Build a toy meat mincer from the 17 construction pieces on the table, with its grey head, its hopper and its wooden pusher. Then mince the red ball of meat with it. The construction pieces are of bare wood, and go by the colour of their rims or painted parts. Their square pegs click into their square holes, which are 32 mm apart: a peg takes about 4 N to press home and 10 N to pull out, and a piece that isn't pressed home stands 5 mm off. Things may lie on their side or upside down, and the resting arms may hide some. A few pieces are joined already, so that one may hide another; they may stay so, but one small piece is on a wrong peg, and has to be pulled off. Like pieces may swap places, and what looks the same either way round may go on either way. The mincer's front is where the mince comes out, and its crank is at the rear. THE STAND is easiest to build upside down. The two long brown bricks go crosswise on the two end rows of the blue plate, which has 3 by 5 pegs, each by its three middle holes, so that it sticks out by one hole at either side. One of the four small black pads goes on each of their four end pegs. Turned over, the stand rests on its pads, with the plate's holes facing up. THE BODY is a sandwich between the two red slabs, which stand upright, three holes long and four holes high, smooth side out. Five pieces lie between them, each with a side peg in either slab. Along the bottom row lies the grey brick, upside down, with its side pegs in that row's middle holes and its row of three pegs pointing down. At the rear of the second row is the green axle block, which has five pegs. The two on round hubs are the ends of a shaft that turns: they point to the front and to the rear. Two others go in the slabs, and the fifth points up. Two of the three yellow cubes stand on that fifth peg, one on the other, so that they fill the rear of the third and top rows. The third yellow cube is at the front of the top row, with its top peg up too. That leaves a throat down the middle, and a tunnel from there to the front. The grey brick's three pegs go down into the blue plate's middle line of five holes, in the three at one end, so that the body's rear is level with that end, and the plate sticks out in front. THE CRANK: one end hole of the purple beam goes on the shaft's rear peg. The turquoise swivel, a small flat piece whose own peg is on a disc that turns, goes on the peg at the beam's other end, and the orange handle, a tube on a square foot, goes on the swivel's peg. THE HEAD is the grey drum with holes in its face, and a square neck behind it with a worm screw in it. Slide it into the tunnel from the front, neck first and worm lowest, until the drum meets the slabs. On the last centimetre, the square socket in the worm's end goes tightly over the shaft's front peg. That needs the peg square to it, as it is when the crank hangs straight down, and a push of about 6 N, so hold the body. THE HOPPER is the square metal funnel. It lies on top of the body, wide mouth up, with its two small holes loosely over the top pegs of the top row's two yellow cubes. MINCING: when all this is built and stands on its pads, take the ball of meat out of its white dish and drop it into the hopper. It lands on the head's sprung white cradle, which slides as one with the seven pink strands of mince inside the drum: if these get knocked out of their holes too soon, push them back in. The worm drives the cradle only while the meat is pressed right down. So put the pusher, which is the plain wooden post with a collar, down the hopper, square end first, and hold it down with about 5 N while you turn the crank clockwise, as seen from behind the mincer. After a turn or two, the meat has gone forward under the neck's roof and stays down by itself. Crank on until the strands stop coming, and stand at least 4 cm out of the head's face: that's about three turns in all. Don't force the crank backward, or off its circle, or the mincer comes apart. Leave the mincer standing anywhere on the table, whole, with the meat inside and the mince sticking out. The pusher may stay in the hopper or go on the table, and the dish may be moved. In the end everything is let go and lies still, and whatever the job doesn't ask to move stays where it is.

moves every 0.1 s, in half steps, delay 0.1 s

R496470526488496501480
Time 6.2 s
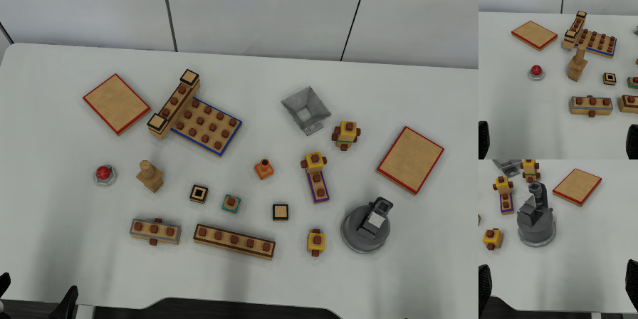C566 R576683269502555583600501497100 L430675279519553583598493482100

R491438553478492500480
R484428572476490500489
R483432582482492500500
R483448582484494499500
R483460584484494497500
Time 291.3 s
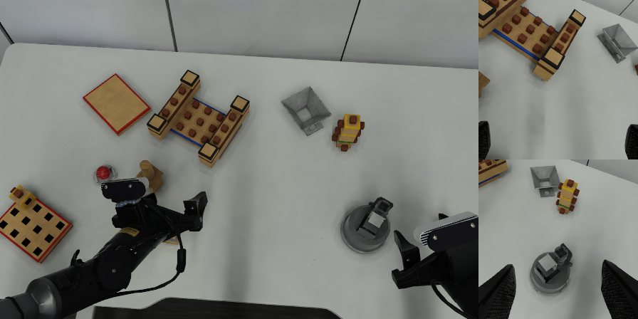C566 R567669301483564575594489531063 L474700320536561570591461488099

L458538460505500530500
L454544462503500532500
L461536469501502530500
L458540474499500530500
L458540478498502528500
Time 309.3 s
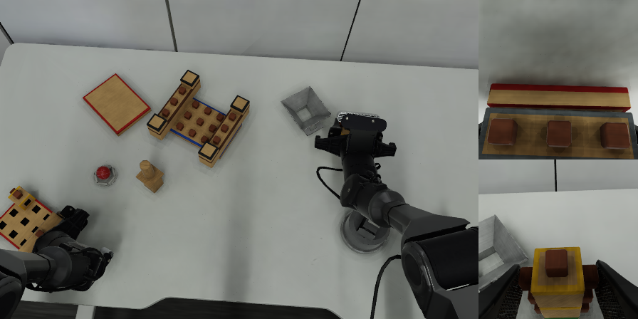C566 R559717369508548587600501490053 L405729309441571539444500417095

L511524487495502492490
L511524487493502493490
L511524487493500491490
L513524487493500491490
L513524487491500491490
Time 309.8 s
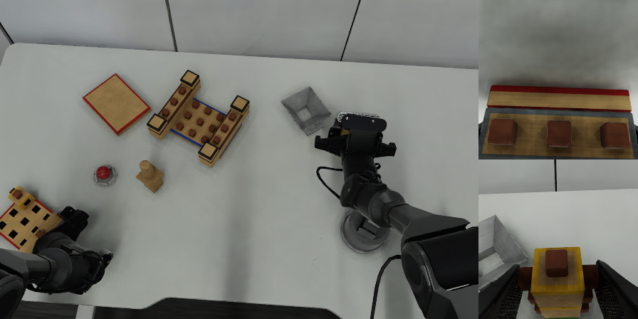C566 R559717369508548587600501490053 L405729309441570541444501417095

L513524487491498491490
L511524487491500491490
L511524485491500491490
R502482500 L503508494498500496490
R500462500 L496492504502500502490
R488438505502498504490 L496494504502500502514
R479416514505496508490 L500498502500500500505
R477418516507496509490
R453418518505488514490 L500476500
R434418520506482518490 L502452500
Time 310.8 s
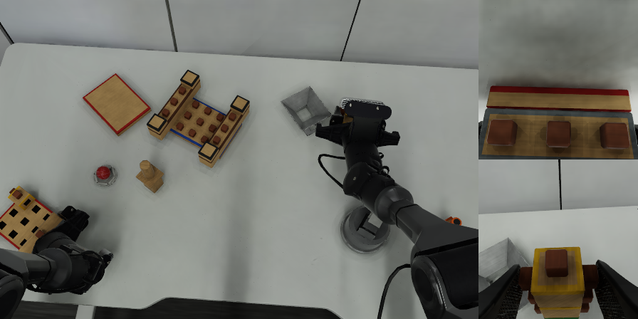C566 R557706371506547588600504491053 L405729309442570541443500418099

R411418520502476522490 L512434505513498489500
R401418517500474524490 L521428508522496480500
R403426511498474524490 L525438510528496475500
R408432506498474522490 L529450511528498473500
R426444503498480518490 L527464512524498476500
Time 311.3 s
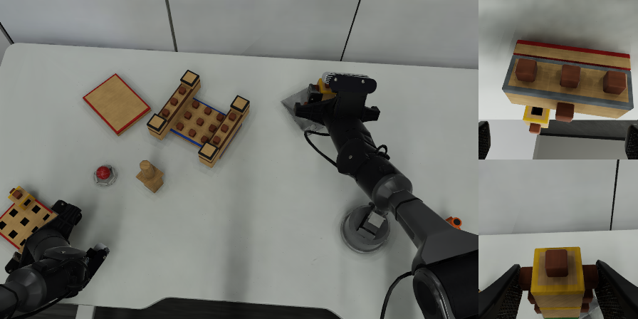C566 R541693376486546588598518506053 L407718309447571546446514417099

R431464490491478515490 L529466511526500472500
R432480480487476511490 L531462511529498467500
R424472479487474513490 L533462509529498467460
R418454483491474515490 L531464507527498467460
R423446489495476514490 L527468506524498472466
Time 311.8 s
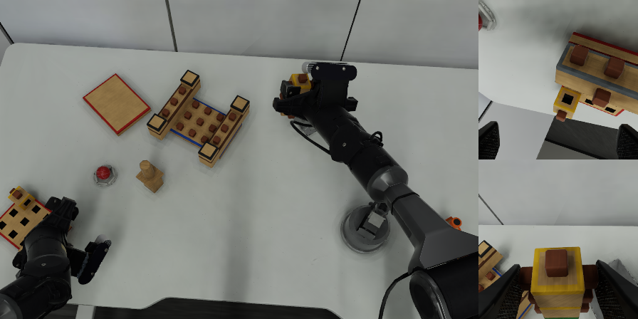C566 R527688374469550581594527519053 L413711311460570559451538422076

R420450483491476515490 L529466507524498472485
R417460473487472513490 L531464509523498470495
R425474470487474511490 L529468509522498472500
R424482463485472507490 L533464509521500470500
R424482457482470506490 L535456511523500466500
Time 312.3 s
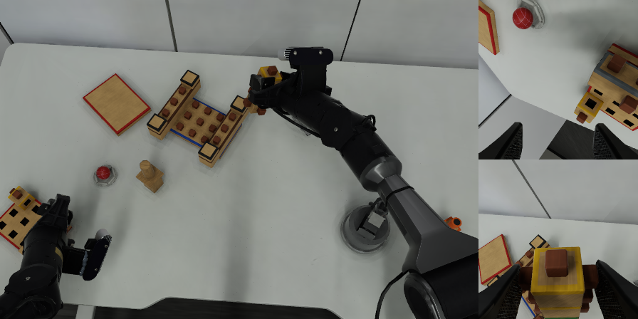C566 R512680371452551572587537532053 L418705313472567569460557428051

R434484460482474506490 L531460509521500470500
R435486452480472504490 L533454511523500468500
R435490444478470502490 L535446513525500466500
R447494450482476502490 L531452511521502470500
R449498442480474500490 L535444511523504466500
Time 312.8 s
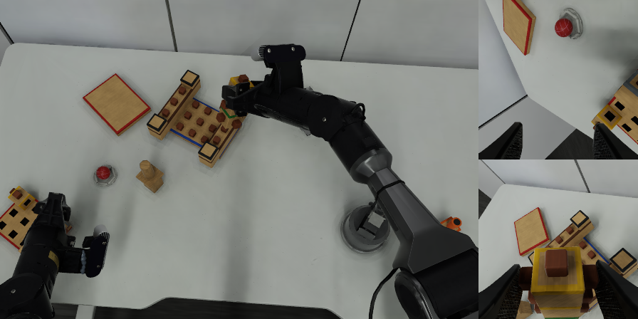C566 R497677362438557553578545542053 L423697314484560578473573438051

R450502434478472500490 L539436511525504462500
R461502447482476500490 L531446509521502468500
R464508437478476496490 L533440509521502466500
R463514427474474496490 L535432507523502462500
R471512440478480496490 L529442507519502470500
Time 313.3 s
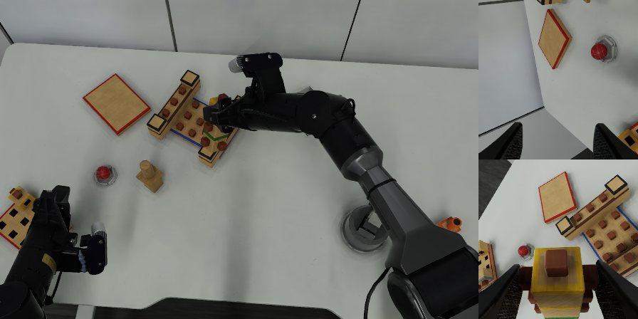C566 R491678352432563537573550547053 L429690315496553585484583447051

R478524438475480494490 L530438503519502466500
R486536435473482492490 L532432501521504464500
R491534443477484492490 L530438501519506468500
R494522460486490495490 L536430499519508462500
R496512476492494497490 L538422497520508458500
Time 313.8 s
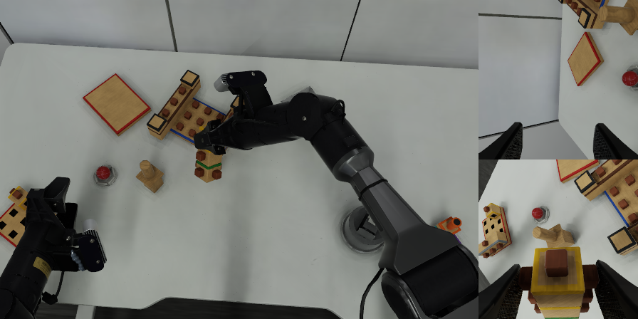C566 R487683341432570519569555547053 L434679316508542590501591458051

R499508486494496499490 L538416495522508456500
R499504488 L534420493520508458500
R497504488 L530428493517508464500
R497504490 L524446494514508475500
R497502492 L518452494512506477500
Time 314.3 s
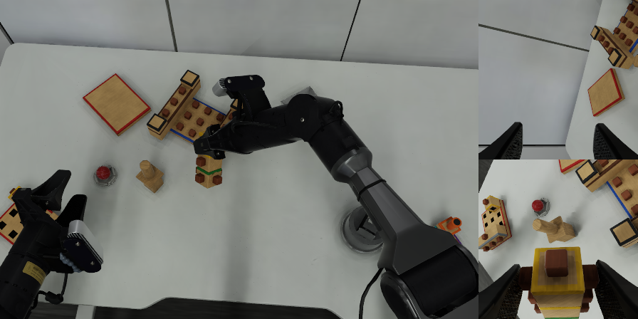C566 R487684340432571517569555547053 L440668315520530593520592467051

R497500494 L516456495510506479500
R498498496 L515456493510504479500
L513456493508504481500
L512458495508504481500
L512460495509504483500
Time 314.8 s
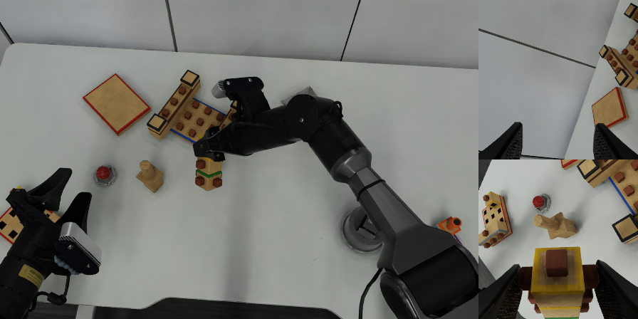C566 R487685339432572516569555547054 L442664314524525594527591469051

L512460495509504483500
L509462493509504483500
L508466495507502487500
L506472495507502489500
L504474498505502492500
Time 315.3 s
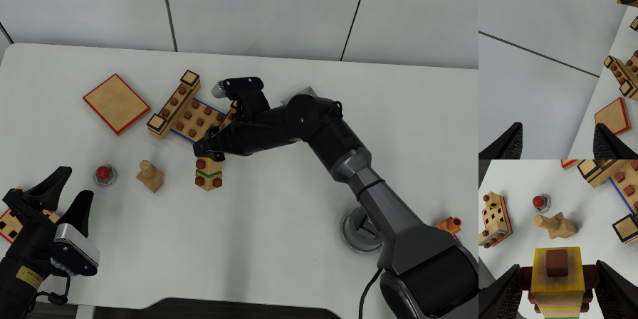C566 R487685339432572516569555547054 L443662313527522594532590470051

L504478498505502493500
L504478498505502493500
L504482498504502496500
L502488498
L500494498
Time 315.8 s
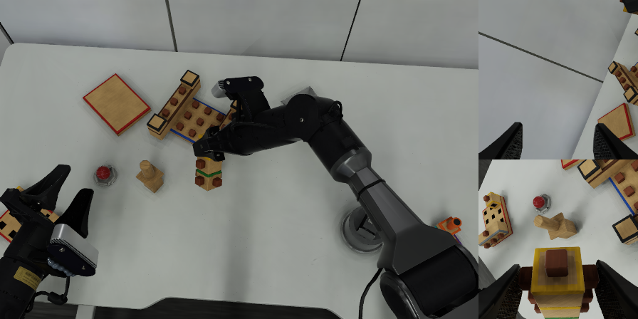C566 R487684339432572516569555547054 L444659313528519594533590472051

hold
hold
L509478493505504486500
L519452486508510473500
L530434479511514461500
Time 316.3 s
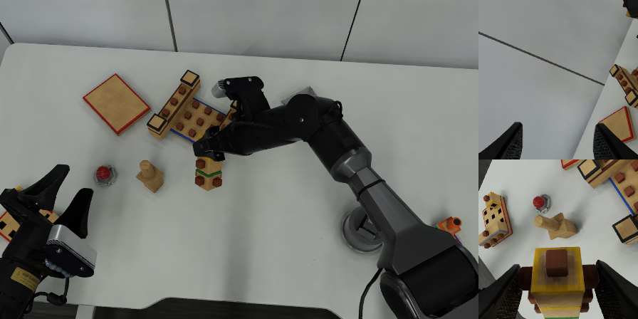C566 R487684339432572516569555547054 L444657313530517594536589472051

L532428477510518455500
L530432475508518453500
L528434475504518451500
L534440471506522459500
L541444468509528467500
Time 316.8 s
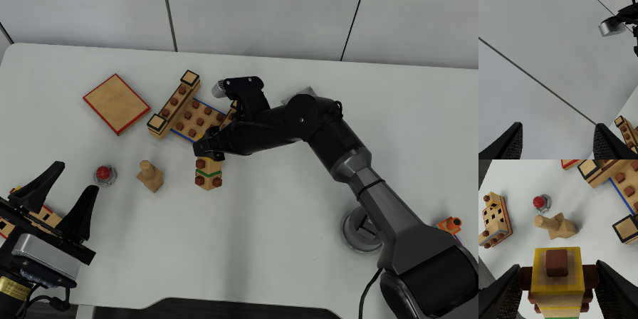C566 R487684339432572516569555547054 L450643308542501591558577473051

L541448468505528467500
L534450471499526462500
L530454473494526456500
L530460475490526457500
L532466477488528457500
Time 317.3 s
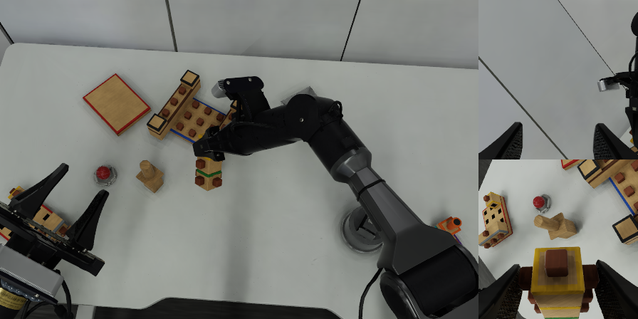C566 R487684339432572516569555547054 L457633302555486582571560463051

L534472481486530459500
L537486487481530462500
L540496494477530464500
L538512503471528466500
L539522509469528469500
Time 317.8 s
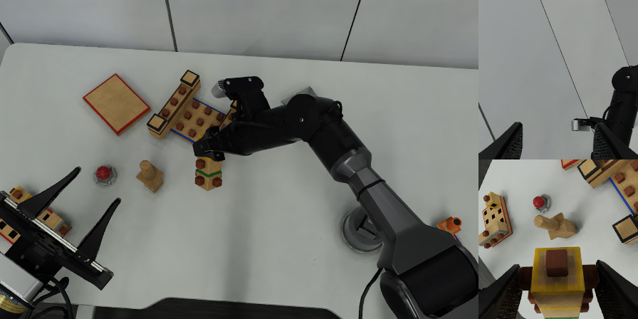C566 R487684339432572516569555547054 L462628299563479574576536446051

L540540517465524473500
L540554523460522477500
L537568531456518480500
L535574535452516480500
L534584539452514484500
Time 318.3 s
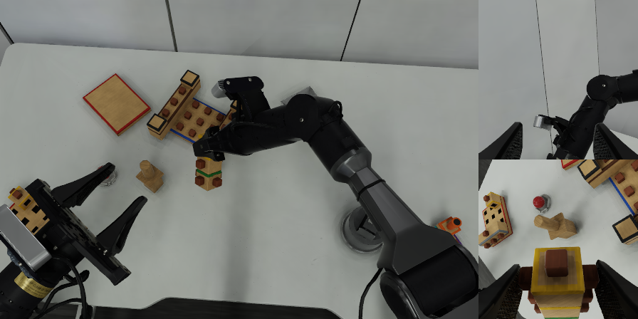C566 R487684339432572516569555547054 L469634303570483569571508430051

L532588541453510486500
L521568532465506491500
L517570531467504493500
L517576533465502495500
L517574531466502497500
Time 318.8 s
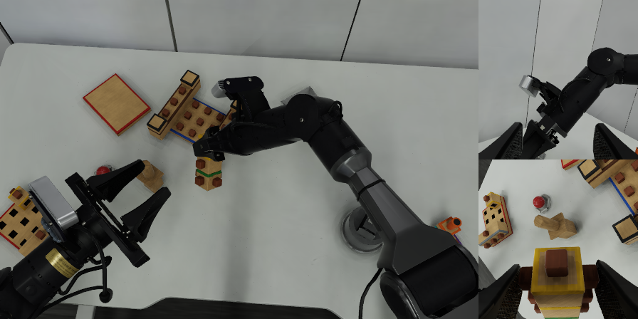C566 R487684339432572516569555547054 L474647310573496568567484427051

L513580533466500499500
L513586533464498501500
L511588531466498503500
L509592529466498505500
L506596528466498505500
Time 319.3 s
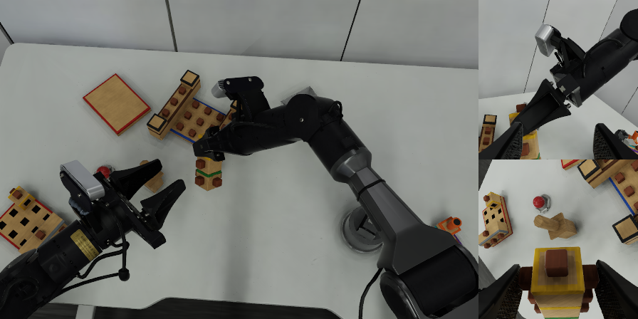C566 R487684339432572516569555547054 L477664318572514568568467434051

L506590526468496505500
L506570518476498504500
L510556517482498504500
L514546517486500503500
L516538519490500503500
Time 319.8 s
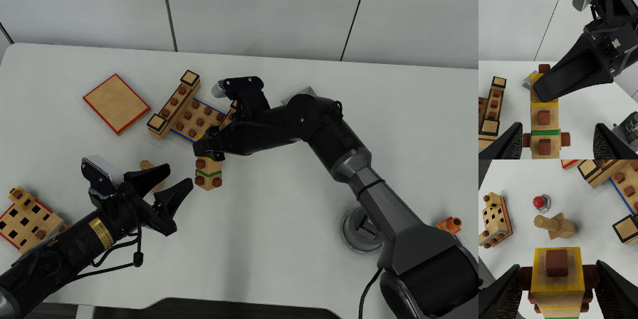C566 R487684339432572516569555547054 L478677323570527566571459443051

L518528517494500501500
L517520513
L515518511496502500500
L513514509
L513514509
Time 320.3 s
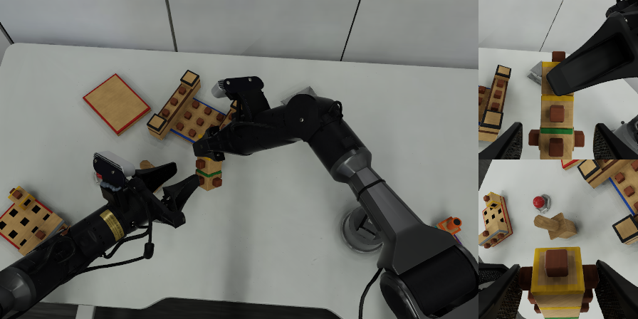C566 R487684339432572516569555547054 L480682326569530566572457445051

L513516507498502502500
L512514505
L510510503
L506506501
L504504500
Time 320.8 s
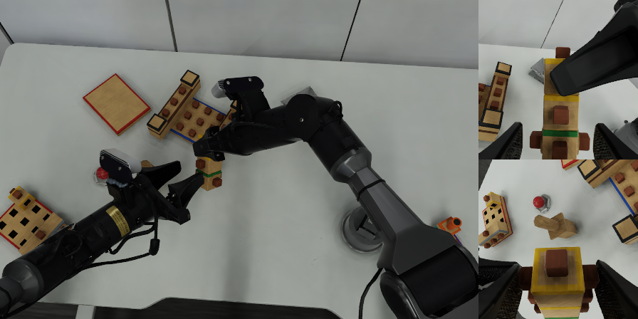C566 R487684339432572516569555547054 L481684327569532565572457445051

L504504500
L504504498
L504502498
hold
hold
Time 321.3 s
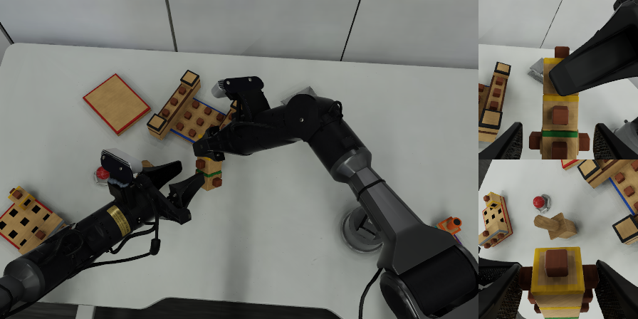C566 R487684339432572516569555547054 L482684327569532565572458445051

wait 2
L511506509
L522510518
L520506518
L520502520500500498500
L520502518
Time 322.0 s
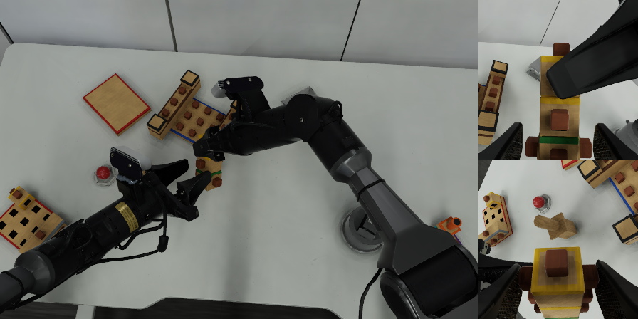C566 R487684339432572516569555547054 L485686329569532565572457445051

L520504518
L513502513
L511500511
L513498511
L513500513
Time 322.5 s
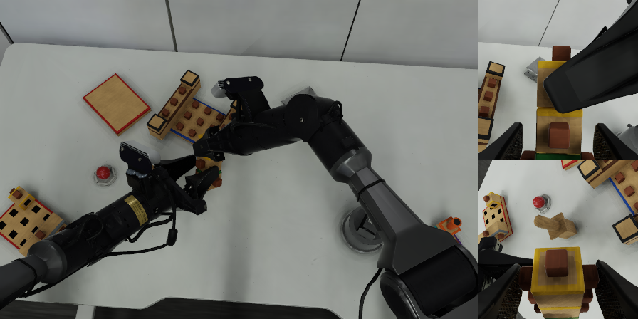C566 R487684339432572516569555547054 L487687332569533564571457445051

L513500513
L513500513
L511498509
L507498505
L502496504
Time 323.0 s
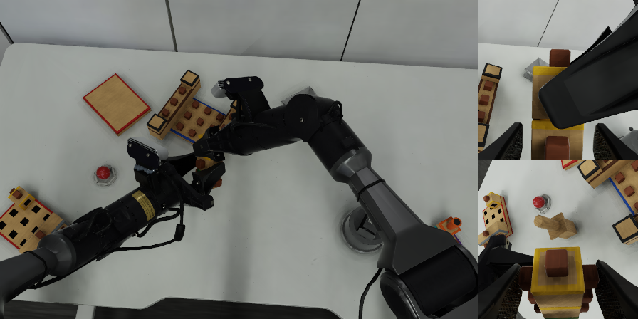C566 R487684339432572516569555547054 L490688334569533564571457445051

L500496502
L500496502
L500496502502500498460
L500496502502500498460
L500496502502500498463
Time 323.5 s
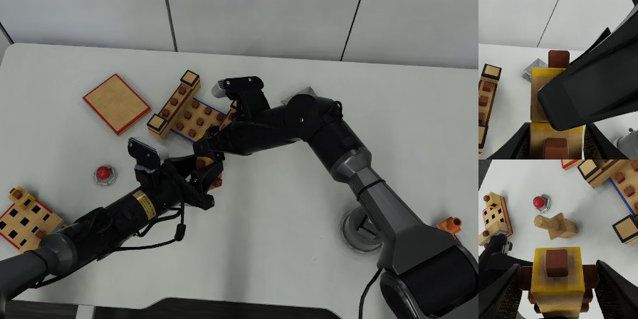C566 R487684339432572516569555547054 L490688334569532564571457445034

L500496500502500498470
L500496500502500498470
L500496500500500498470
hold
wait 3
R500502500500500500521
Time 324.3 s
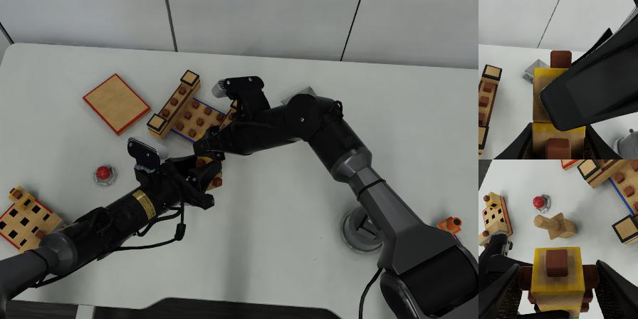C566 R487684339432572516569555547054 L490688334569532564571457445031

R500502500500500500521
R500500500500500500518
hold
hold
hold
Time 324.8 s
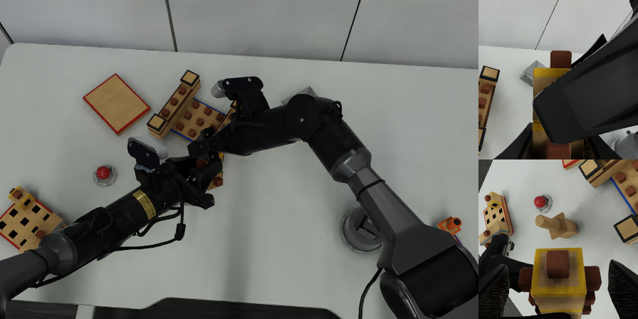C566 R487684339432571516569555547073 L490687334570531564570456445031

hold
R518484496
R534466495
R555454491502504498500
R573446489504508496500
R580450491504510496500
R583462489505512493500 L483482518504494502490
R587472486505516492500 L467462535508486499490
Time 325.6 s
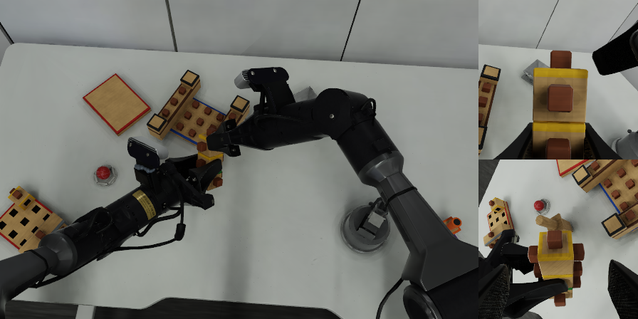C566 R497674338432571521571554545073 L490688334570532564571456445031

R589476486505518490500 L456446548510480499490
R591478486507520489500 L442454553506476501490
R591480486509520489500 L431468554500472504490
R591480484509520491500 L422480553497470506490
R565488490507514493500 L445488537496480504490
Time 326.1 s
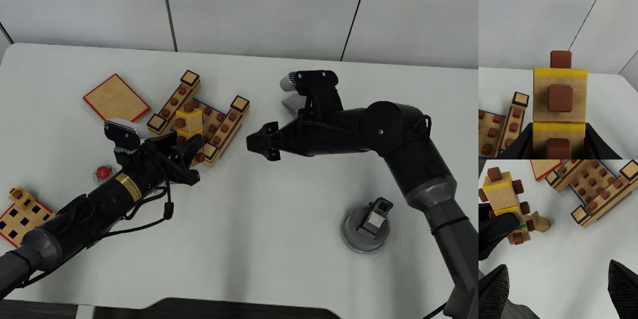C566 R513669335439573531578549539073 L480680343560530574579459453031

R565490486507516493500 L443494533496480504490
R571490482509518491500 L435496534494476505490
R584490476509522489500 L421498539493472507490
R563492484507516491500 L442498529494480505490
R565494480507516491500 L438502526492480505490
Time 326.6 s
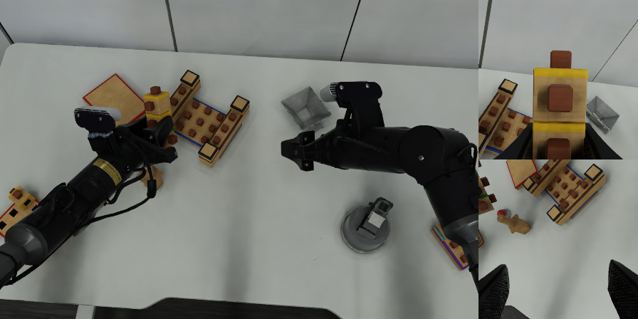C566 R527665331446573541584544532073 L467679350545536582587461468031

R570496474509518491500 L430504524490476505490
R582496469509522489500 L420506525488472505490
R585498464511524489500 L414512522486472505490
R587502460511524489500 L411514518486470505490
R585504458511524489500 L413514514486472503490
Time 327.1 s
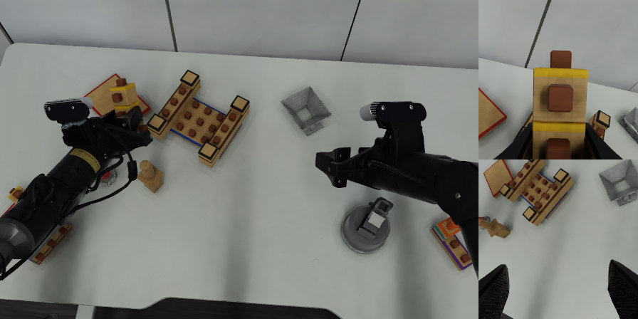C566 R540664325455573552589538524073 L452681355530544585592464486031

R580508455509524487500 L413514510486472503490
R578510451509524487500 L410514508484472501490
R578514451509524487500 L412514506486472501490
R578518449511526487500 L427522496482476502490
R575522445511526487500 L445528487480480504490
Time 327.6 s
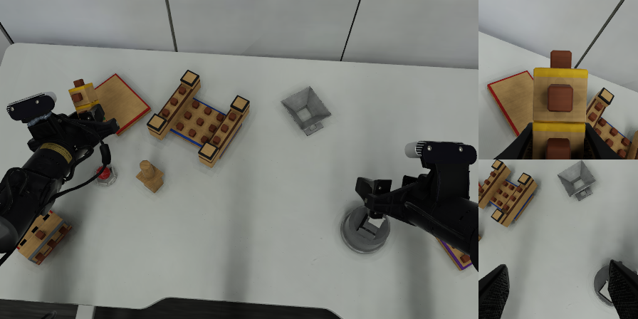C566 R555665315469572562594531512073 L434685356512553584594466509031

R571522445511526487500 L456532482478484504490
R567528444511526485500 L444526483480480502490
R565532444511526485500 L430522484484476501490
R563534444509526485500 L423516487486474501490
R545522464505518490500 L422520481484474499490
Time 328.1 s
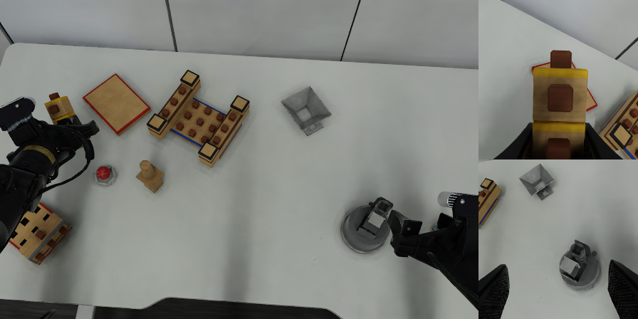C566 R568670303486569571597523498073 L422690353499564576592470526031

R527512484503510492500 L421526473480472500490
R514504495504504496500 L435526474482478500490
R512504499 L439530465480476498490
R510504499 L436534461478476498490
R506502499 L444532463480478496490
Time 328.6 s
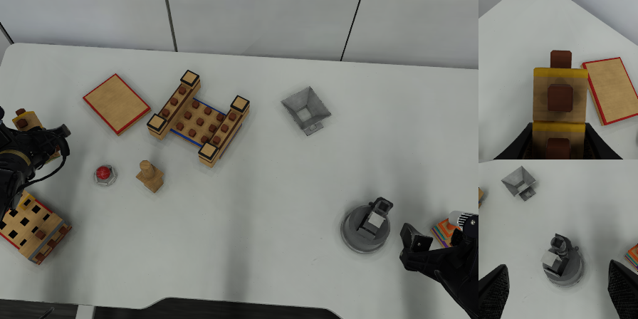C566 R572671300492568573598520493073 L408695347487573567586475545031

L448536456478476496490
L448540452475476494490
L456536456477480494490
L455542448473478492490
L459546441471478493490
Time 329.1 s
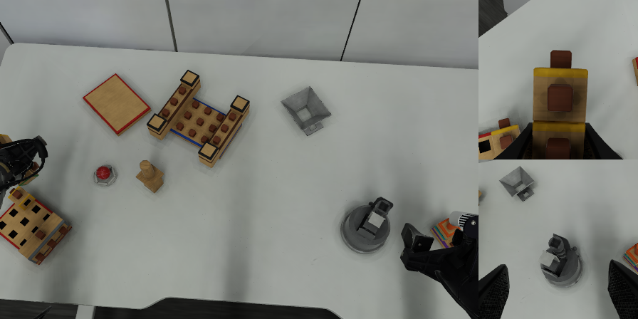C566 R573672300492567574598519492073 L396701337479583552576481562031

L465542449475480492490
L471546442473480492490
L474552434471480489490
L479550440473482490490
L486556431471482487490
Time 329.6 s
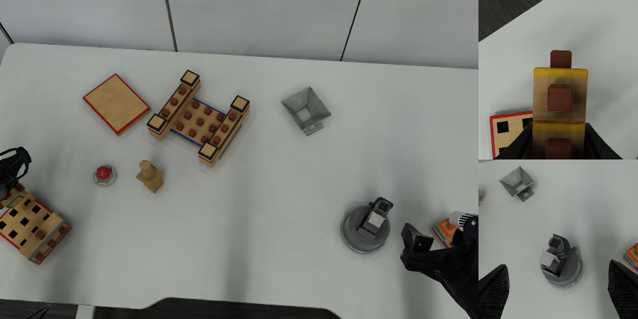C566 R573672300492567574598519492073 L389707328476590537567488573031

L490556431469484487490
L494556432471484487490
L499558446475490490490
L505556461483494491490
L506552473487496493490
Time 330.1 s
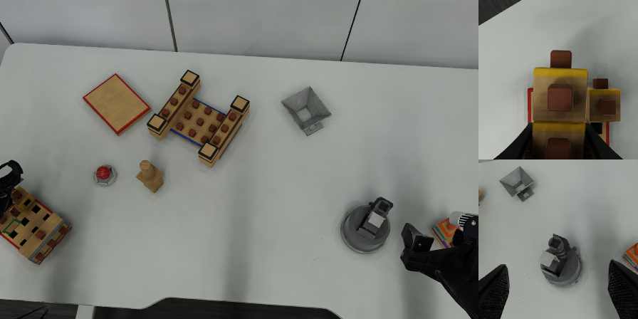C566 R573672300493567574598519492073 L387715318479596521560496580031

L504544482492496495490
L503538486494496497490
L501534486494496497490
L501532486494498499490
L501530486494498499490
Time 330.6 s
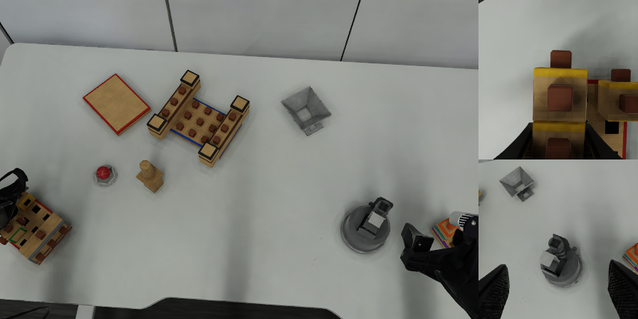C566 R573672300493567574598519492073 L387721315481597517558497582031

L503530484494498497490
L503528486494498497490
L503522488494498497490
L503518490
L503514490
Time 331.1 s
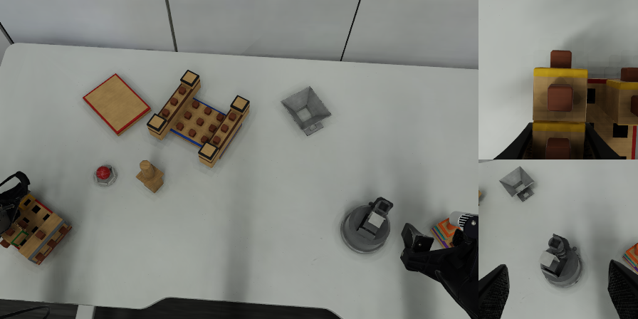C566 R573672300493567574598519492073 L387724315481597516557498582031

L503514490
L503512490
L503514490
L503512490
L501508494
L500502498
hold
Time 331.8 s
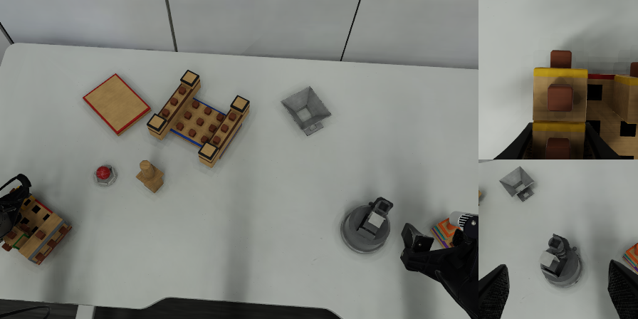C566 R573672300493567574598519492073 L387725313482597514557499582031

hold
hold
L504502498
L506502495
L506502495
L504500498
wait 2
